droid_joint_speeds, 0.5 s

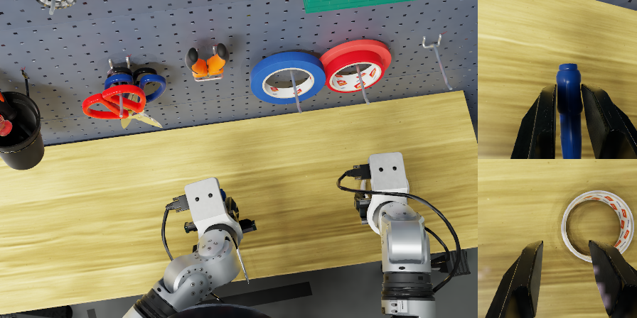R joints -35 -27 -1 18 16 63 12, 336 -210 70, 51 8 -86, 15 -99 0, 37. L joints -28 5 -32 6 -59 22 58, 305 32 80, 67 4 -75, 29 -93 21, 19. Camera 92 -8 1060, 28 2 -96, 6 -100 0

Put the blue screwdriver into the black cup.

[0.00, 0.00, 0.00, 0.00, 0.00, 0.00, 0.00, 0.55, 0.11, 0.42, -0.04, -0.96, 0.17, 0.22, 0.48, 1.00]
